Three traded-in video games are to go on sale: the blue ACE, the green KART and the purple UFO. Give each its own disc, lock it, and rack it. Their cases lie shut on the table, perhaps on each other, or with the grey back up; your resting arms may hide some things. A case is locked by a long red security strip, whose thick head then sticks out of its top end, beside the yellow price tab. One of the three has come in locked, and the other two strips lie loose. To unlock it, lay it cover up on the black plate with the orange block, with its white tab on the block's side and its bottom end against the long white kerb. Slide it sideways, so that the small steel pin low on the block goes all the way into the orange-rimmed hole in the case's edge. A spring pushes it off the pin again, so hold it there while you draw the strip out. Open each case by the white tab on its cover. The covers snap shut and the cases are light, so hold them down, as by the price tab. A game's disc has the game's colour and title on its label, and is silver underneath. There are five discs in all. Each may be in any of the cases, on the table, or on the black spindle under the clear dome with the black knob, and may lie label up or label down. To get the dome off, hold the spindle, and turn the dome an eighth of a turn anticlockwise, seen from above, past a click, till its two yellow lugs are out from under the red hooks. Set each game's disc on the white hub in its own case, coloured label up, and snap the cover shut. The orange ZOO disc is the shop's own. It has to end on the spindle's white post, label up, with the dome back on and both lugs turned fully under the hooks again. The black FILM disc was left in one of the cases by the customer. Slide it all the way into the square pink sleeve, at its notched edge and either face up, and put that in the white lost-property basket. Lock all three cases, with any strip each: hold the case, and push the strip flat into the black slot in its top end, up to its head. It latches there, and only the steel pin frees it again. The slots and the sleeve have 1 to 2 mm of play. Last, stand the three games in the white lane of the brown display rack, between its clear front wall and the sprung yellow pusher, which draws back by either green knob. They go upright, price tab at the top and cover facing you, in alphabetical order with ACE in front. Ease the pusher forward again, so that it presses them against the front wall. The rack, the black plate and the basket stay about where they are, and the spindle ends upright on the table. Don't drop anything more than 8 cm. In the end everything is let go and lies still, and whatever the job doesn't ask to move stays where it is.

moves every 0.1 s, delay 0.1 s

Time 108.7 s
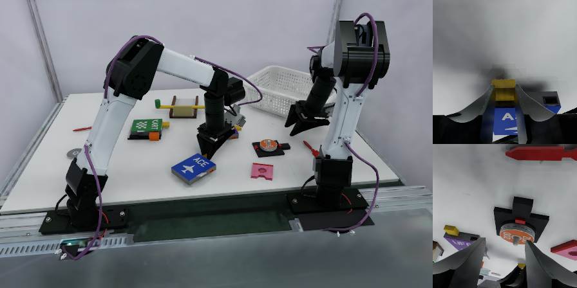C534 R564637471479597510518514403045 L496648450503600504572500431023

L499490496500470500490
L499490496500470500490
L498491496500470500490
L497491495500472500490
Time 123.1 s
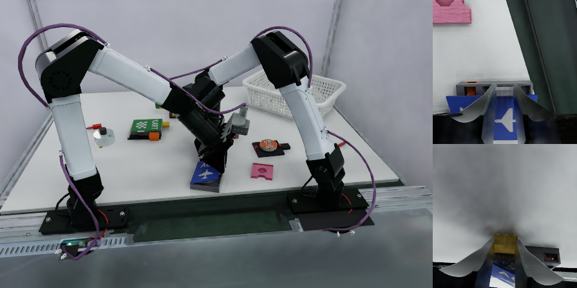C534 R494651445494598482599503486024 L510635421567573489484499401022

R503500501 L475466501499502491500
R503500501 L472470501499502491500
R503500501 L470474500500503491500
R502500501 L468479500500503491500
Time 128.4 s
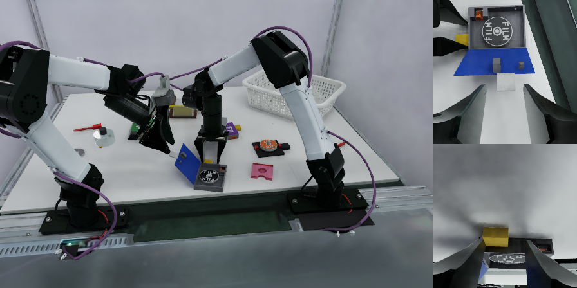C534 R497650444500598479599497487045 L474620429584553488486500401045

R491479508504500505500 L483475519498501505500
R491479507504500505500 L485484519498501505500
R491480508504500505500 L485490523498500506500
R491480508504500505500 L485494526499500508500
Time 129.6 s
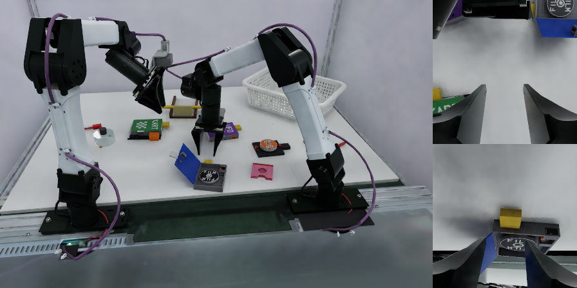C534 R495643446496598483599502486045 L465609462576565494493499400045

R500503500 L484513539499496515500
R500503499 L484513535498496514500
R500503500 L484516535498495515500
R500503500 L485517536497495516500
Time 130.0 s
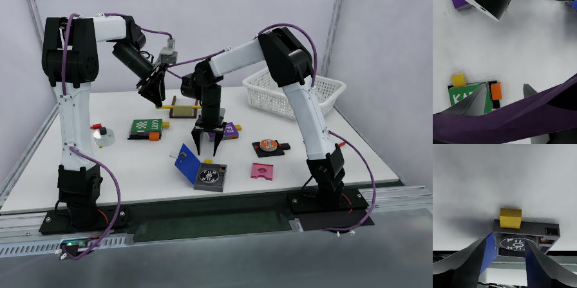C534 R495643446496598483599502486045 L463612476569573497495501400045

R500503500 L487516531498495515500
R500503500 L487520531497494517500
R500503500 L486524529497494519500
R500503500 L488522528498494518500
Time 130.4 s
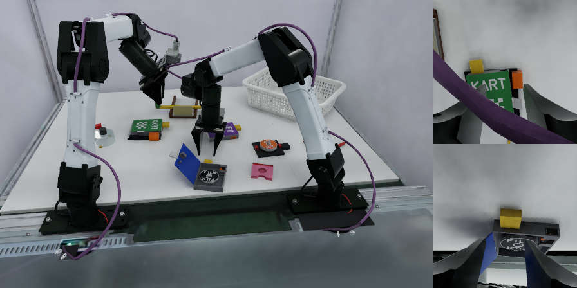C534 R495643446496598483599502486045 L460616488560580500501500400045

R500503499 L492530527499495519500
R500503499 L495534525499495520500
R500502500 L497535527501495521500
R500502500 L497528521501496518500
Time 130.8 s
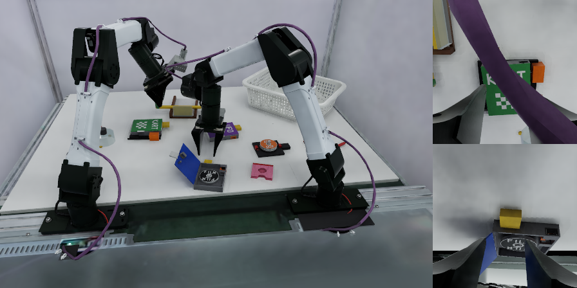C534 R495643446496598483599502486045 L459624497547588502505500400045

L497527514501497515500
L498523509502497513500
L500522508502498511500
L502523506501499510500
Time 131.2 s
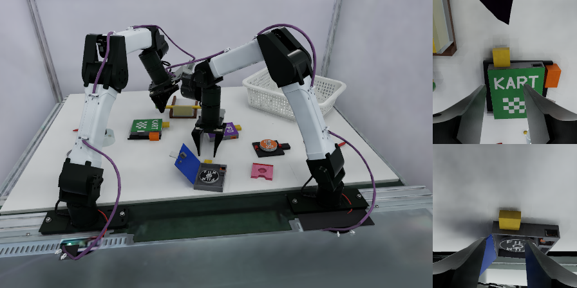C534 R495644446496598482599501486045 L459631500536593503508500400045

L502525504500499509500
L500524503500499508500
L499521502500499507500
L499518501500500506500
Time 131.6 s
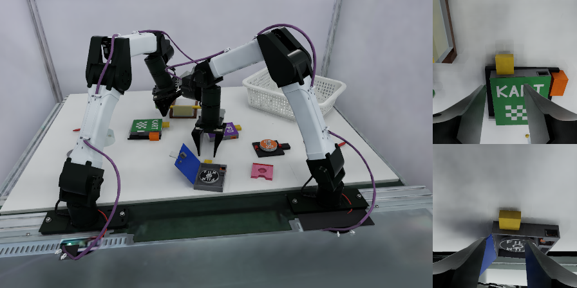C534 R495644446496598482599501486045 L460636501531595504508501400045

L500518501500500506500
L500519499499500506500
L501518499499500505500
L500516499499500505500
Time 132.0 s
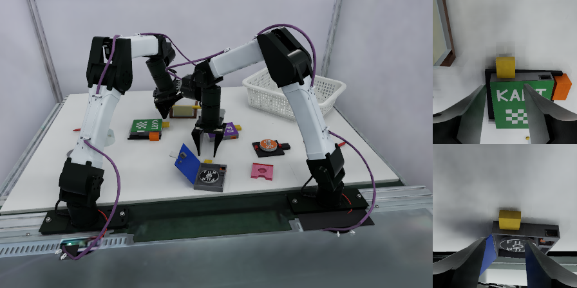C534 R495644446496598482599501486045 L460638501530595504509501400045

L499512500500500504500
L499510500500500504500
L499510499500500504500
L499508499500501504500
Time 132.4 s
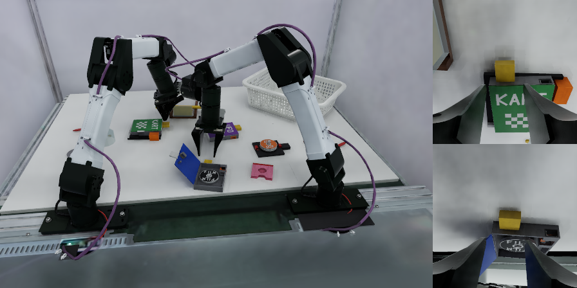C534 R495644446496598482599501486045 L460640501529596504509501400045

L499508499500501504500
L500505500
L499503500
L499502500
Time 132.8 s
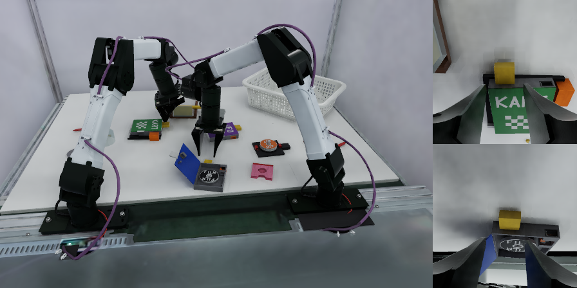C534 R495644446496598482599501486045 L460642501526596504508502400045

hold
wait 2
L501505501500500499500
L502509501
L503511501500500498500
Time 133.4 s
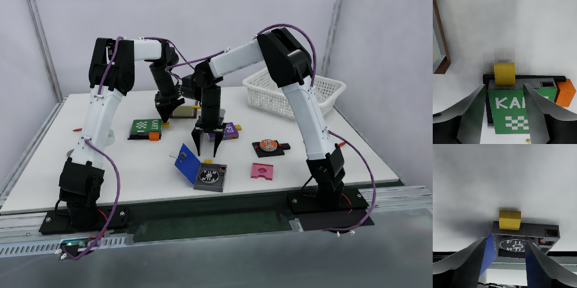C534 R495644446496598482599501486045 L460642501525597504508502400045

L503510502
L503508502
L503507502
L503508500
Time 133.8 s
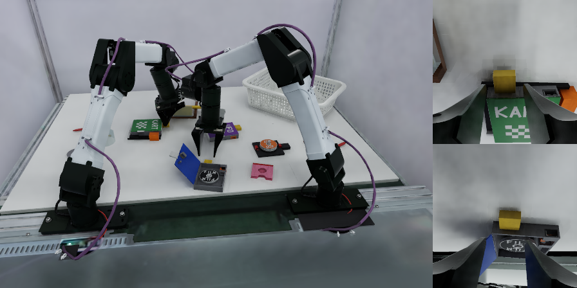C534 R495644446496598482599501486045 L460646501525597504508502400045

L503507500499500498500
L503504501
L503500502
L503498502
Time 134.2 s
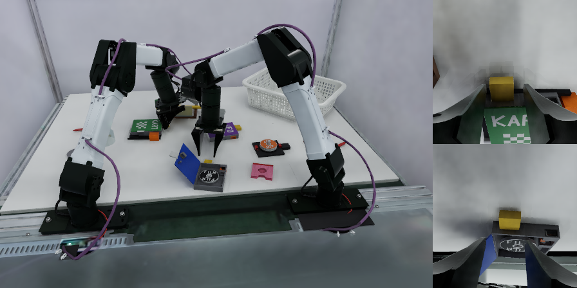C534 R495644446496598482599501486045 L459649500525597502508500400045

L503495503
L503495503501500497500
L503495503501500497500
L504495503
L503495503
L502495503
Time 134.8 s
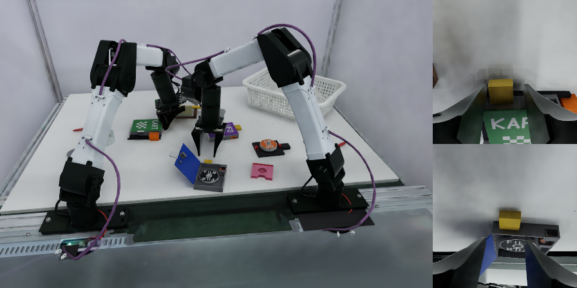C534 R495644446496598482599501486045 L460649500525597502508500400045

L501497502
L500498501
hold
L499498501
